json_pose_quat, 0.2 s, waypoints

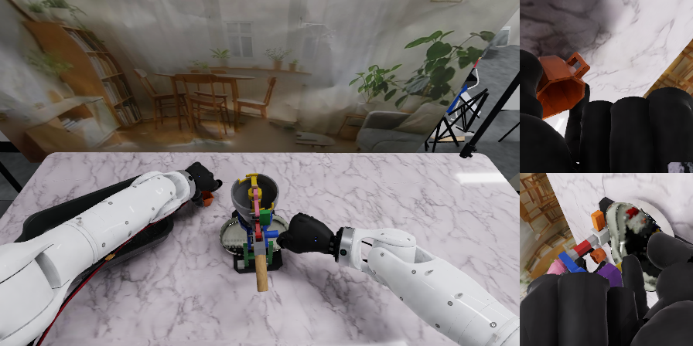R 460 -97 69, 33 19 -92, -40 -86 -33, 18, tips -14 -134 184, 0 -163 191, -24 -135 99, -2 -129 88, 10 -129 84. L 626 161 26, 0 0 -100, 95 -30 0, 38, tips -21 130 201, -6 175 193, -23 135 90, -9 132 79, 7 126 76. Camera 96 -11 705, 68 0 -73, 0 -100 1
{"right": {"position": [0.460, -0.097, 0.069], "rotation": [0.136, -0.953, 0.228, -0.143], "gripper": 0.018, "thumb": [-0.014, -0.134, 0.184], "index": [0.000, -0.163, 0.191], "middle": [-0.024, -0.135, 0.099], "ring": [-0.002, -0.129, 0.088], "little": [0.010, -0.129, 0.084]}, "left": {"position": [0.626, 0.161, 0.026], "rotation": [0.001, -0.807, -0.590, 0.001], "gripper": 0.038, "thumb": [-0.021, 0.130, 0.201], "index": [-0.006, 0.175, 0.193], "middle": [-0.023, 0.135, 0.090], "ring": [-0.009, 0.132, 0.079], "little": [0.007, 0.126, 0.076]}}

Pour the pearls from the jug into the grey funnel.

{"right": {"gripper": 0.022, "index": [0.000, -0.162, 0.191]}, "left": {"position": [0.625, 0.160, 0.025], "rotation": [-0.003, -0.807, -0.590, 0.003], "gripper": 0.024}}
